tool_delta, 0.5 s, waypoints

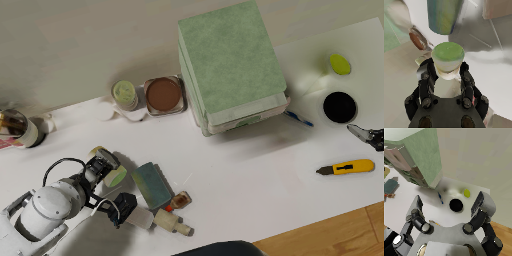R 369 978 279, -60 30 74, 78 1 63, 120. L -206 1130 175, 31 81 50, -55 59 -60, 56. Camera 1213, 0 97 23, 100 0 0

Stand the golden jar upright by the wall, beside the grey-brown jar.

L460475510527499434460
